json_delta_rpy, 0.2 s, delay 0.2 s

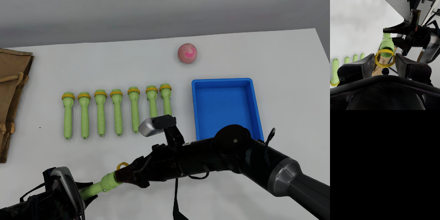R 252 82 232, -1 86 -51, -38 47 80, 39. L 224 179 170, 33 -53 -78, 92 35 15, 22. Camera 166 18 747, 38 -4 -92, -8 -100 0

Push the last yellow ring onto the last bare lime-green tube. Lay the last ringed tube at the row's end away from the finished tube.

{"right": {"position": {"x": -1.7, "y": 4.2, "z": -2.4}, "grip": 0.00}, "left": {"grip": 0.00}}
